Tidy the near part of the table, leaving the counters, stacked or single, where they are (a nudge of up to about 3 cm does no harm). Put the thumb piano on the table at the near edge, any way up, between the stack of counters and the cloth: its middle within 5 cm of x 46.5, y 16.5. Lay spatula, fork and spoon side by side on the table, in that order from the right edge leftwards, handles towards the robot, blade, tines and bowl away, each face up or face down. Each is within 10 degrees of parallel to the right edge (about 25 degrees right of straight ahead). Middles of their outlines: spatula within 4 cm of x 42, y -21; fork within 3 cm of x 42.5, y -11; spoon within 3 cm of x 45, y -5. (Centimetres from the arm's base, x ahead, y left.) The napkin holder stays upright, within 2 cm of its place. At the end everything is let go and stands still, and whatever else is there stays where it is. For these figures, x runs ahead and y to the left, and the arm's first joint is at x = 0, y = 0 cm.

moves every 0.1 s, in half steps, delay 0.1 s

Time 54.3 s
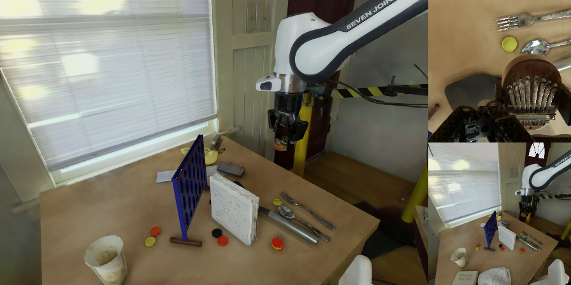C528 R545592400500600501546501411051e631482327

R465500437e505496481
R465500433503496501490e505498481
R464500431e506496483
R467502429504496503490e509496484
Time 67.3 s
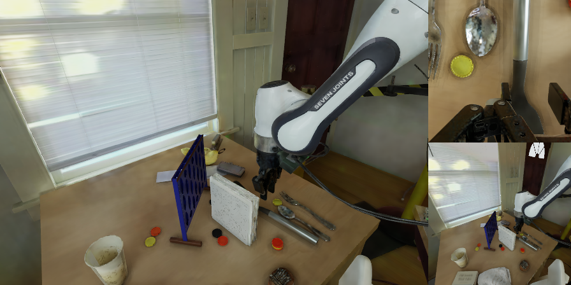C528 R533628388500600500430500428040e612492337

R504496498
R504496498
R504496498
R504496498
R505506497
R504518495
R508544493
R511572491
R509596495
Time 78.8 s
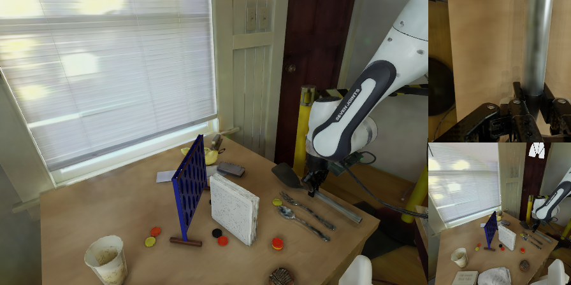C528 R579647407502600499418501442019e617492347

R496518514502500504523
R493512513502500504523
R493510513500500504514
R493508513500498504505
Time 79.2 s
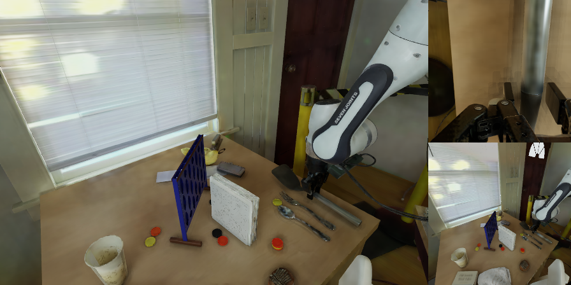C528 R580649407502600500418501443042e616493348

R493508513
R493508513
R493508513
R493508513
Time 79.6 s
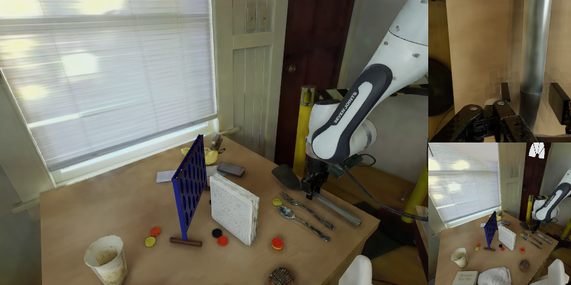C528 R579649407501600500418500442041e616493348

R496506509
R498504505
hold
hold
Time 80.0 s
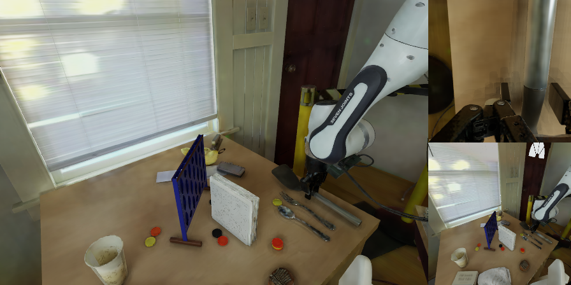C528 R579650409500600500419500442041e616494349

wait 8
R499484498
R499470498
R499432498
R503398496
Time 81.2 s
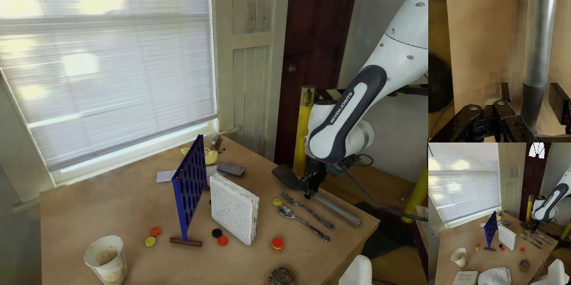C528 R578649409499600500419500442041e617493348

R512366484499502498505
R521344472499504498505
R537344447497504499524
R550350425497504499520
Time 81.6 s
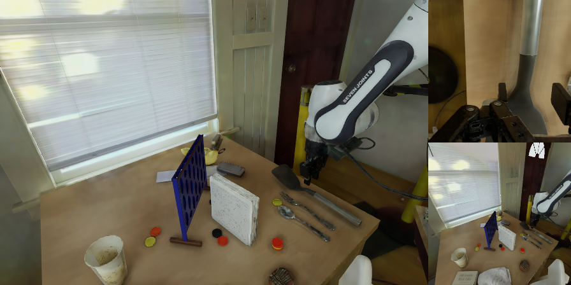C528 R578630411500600501420501441047e629486340

R525366425497504499535
R493380433497504499527
R475410450499504498524
R470440466501504497515
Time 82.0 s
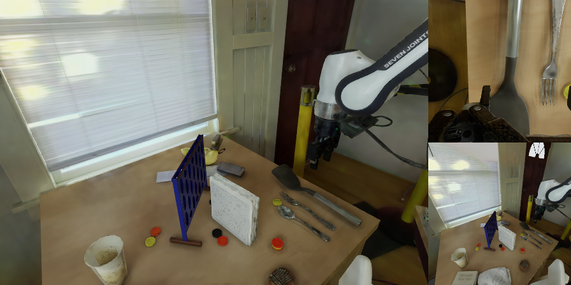C528 R578613404498600500419498441077e645481332

R486470483502504495506
R499488494501504493500
R508496498500504491500
R511496499500504491500
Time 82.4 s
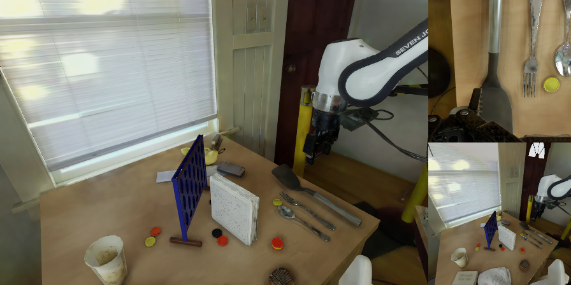C528 R575608401496600500420497441088e649480329

R509496500501504493500
R508496502501504493500
R505496502502504495500
R504498500
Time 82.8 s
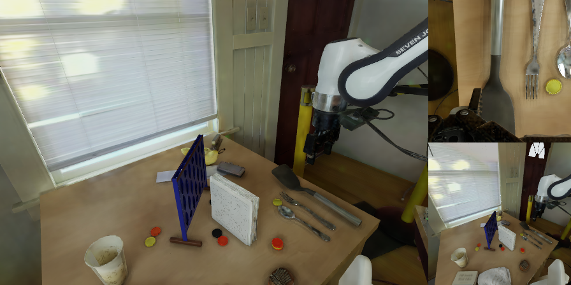C528 R575607401499600500419499442088e649480330

hold
hold
hold
hold
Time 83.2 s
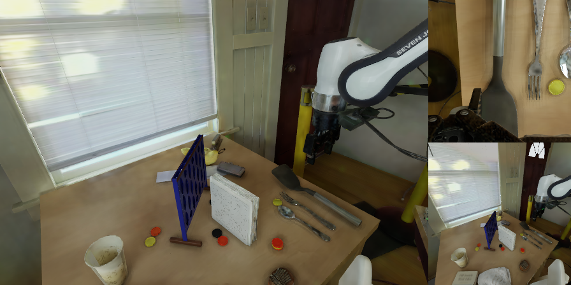C528 R576607401500600500418500442088e649480330

hold
hold
hold
hold
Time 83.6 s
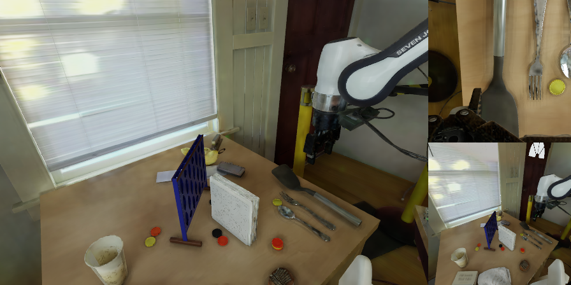C528 R576607401500600500418500443088e649480330

hold
hold
hold
hold
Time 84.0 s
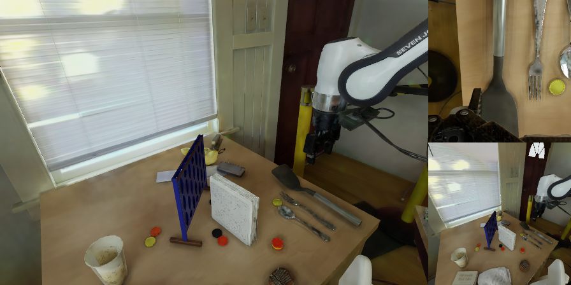C528 R576607401500600500418500442088e649480330

hold
hold
hold
hold
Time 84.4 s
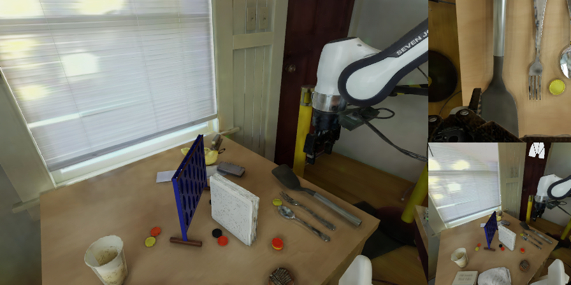C528 R576607401500600500418500442088e649480330

done
